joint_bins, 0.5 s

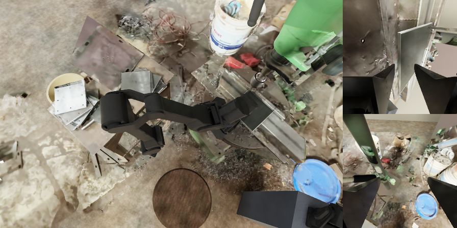R joints 0 70 74 -45 -1 1, 351 -307 272, 76 2 -65, 1 -100 -2, 86. L joints -55 77 28 10 -9 -106, 226 37 70, 58 -54 -62, 55 -30 78, 35. Camera -117 167 738, 34 16 -93, 41 -91 -1

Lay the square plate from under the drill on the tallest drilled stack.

128 128 128 128 128 128 255 128 128 128 128 128 128 15
